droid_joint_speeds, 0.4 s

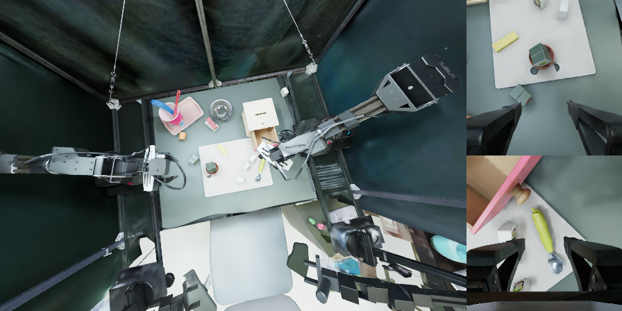R joints 14 -4 33 0 61 153, -79 -174 89, 0 -1 -100, -74 -67 1, 46. L joints -13 -41 49 2 52 -4, -43 224 185, -9 -50 -86, -98 17 0, 53. Camera -122 3 715, 16 -3 -99, -20 -98 0

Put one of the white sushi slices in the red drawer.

[-0.26, 0.38, -0.27, 0.01, -0.12, -0.30, 0.24, 0.00, 0.00, 0.00, 0.00, 0.00, 0.00, 0.14]
